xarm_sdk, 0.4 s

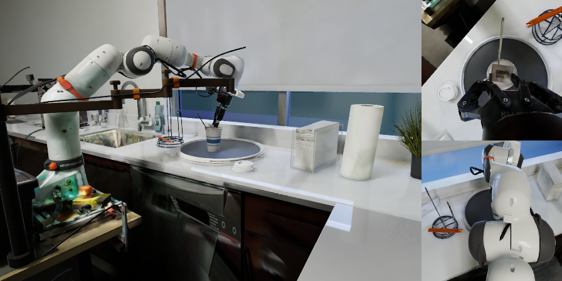R 653 -193 157, -26 23 -94, 69 72 -1, 54. Camera -407 -1067 395, 74 63 -23, 65 -76 -2
arm.set_servo_cartesian([652.9, -193.4, 157.0, -179.1, -20.2, 136.1])
arm.set_gripper_position(551)

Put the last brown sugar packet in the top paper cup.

arm.set_servo_cartesian([655.2, -193.0, 159.1, -179.8, -20.1, 136.5])
arm.set_gripper_position(142)
